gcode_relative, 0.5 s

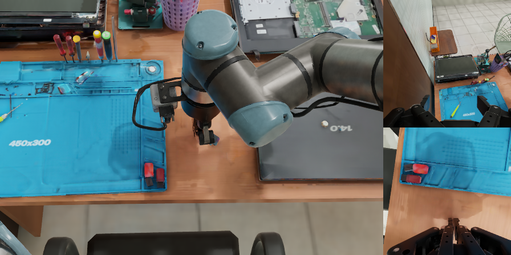R 367 -35 21, 0 0 -100, 99 13 0, 6. L 378 413 459, 55 -4 -83, -12 -99 -3, 88. Camera -11 22 835, 42 -5 -90, -3 -100 4

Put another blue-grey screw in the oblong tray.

T1 G91 G1 X0.2 Y-0.8 Z1.3 A0.0 B0.0 C0.0 S0.3
